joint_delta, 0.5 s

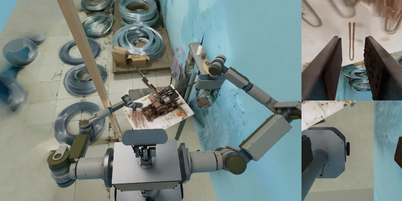R joints 29 39 -103 -68 -107 -125, 429 -380 502, 2 0 -100, -1 -100 0, 84. L joints 29 89 -44 138 -45 -53, 672 82 22, 55 -9 -83, 16 99 -1, 21. Camera -177 -5 1393, 54 -3 -84, -5 -100 0

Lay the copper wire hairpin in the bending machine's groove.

L502506507503501502499
